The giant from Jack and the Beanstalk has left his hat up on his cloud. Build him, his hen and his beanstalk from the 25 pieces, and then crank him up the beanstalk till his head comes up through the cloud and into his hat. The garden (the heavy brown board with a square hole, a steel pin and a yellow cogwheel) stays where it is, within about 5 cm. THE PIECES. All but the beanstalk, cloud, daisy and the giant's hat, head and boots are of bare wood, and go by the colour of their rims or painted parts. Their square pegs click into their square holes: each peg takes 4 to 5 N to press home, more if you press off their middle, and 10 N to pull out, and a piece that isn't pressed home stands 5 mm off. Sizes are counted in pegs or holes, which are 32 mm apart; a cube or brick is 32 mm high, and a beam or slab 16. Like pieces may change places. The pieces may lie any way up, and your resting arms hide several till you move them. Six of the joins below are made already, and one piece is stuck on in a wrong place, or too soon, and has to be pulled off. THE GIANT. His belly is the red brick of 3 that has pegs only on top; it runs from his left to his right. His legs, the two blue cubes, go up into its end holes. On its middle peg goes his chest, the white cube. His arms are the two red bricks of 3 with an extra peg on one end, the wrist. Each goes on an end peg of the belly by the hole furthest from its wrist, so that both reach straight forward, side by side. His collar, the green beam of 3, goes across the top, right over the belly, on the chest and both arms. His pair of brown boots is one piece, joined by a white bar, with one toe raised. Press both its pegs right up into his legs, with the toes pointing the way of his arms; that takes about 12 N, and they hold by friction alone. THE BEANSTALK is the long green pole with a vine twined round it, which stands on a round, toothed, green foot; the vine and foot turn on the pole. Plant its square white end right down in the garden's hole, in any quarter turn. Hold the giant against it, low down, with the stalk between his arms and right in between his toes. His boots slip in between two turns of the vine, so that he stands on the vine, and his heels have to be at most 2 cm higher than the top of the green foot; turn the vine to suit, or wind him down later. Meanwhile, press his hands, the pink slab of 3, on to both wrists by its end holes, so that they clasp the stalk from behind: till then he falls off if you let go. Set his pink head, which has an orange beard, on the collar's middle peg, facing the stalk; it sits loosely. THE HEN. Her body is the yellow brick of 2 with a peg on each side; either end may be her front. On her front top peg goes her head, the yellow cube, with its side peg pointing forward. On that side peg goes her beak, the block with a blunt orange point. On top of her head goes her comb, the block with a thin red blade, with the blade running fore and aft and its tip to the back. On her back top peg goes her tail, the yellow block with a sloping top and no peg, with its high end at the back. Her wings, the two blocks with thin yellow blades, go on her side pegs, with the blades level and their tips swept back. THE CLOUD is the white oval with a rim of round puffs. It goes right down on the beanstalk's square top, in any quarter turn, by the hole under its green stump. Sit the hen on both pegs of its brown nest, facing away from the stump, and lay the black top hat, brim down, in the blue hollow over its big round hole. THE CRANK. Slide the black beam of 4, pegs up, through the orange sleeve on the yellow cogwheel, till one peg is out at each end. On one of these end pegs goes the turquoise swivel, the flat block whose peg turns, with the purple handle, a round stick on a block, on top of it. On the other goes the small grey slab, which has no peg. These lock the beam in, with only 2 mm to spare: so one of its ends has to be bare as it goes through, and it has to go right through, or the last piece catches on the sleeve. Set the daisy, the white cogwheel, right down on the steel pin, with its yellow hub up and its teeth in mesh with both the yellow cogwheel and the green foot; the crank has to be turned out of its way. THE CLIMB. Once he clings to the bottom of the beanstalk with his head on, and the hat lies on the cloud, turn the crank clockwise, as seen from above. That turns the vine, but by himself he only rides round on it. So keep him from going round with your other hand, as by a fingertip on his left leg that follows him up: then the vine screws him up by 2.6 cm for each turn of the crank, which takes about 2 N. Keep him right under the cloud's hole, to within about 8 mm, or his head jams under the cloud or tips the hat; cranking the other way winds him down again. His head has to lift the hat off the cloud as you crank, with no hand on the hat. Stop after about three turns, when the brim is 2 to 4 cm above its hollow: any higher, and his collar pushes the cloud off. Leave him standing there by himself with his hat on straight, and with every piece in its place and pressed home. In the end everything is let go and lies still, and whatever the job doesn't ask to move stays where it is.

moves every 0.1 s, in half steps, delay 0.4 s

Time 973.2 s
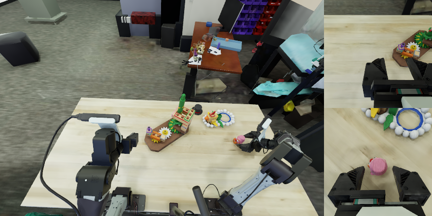C551 R633708349454570554575498566076 L460642326504557582600501495057

R496498501
R496498501
R496498501
R498498501
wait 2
R500498500501500502500
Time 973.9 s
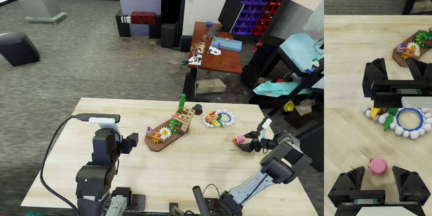C551 R633708349453570554575499566076 L460642326504557582600501495057

R500498500502500501460
R502498501500500500460
R502496501500502500460
R502498501500502500460
R502498501500500500460
R500498500500500500460
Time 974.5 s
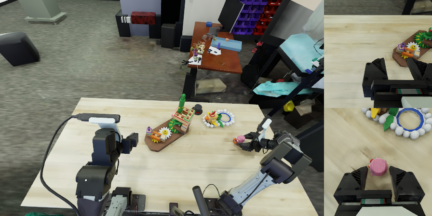C551 R633708350453570554575499566052 L460642326504557582600501495057

R502496501
R502496501
hold
hold
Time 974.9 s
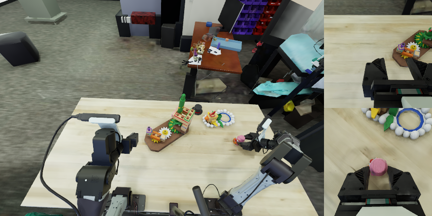C551 R633708349453570554575499566045 L460642326504557582600501495057

hold
hold
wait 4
R498490499 L512500510500502492500
R496482499 L523502521499504483500
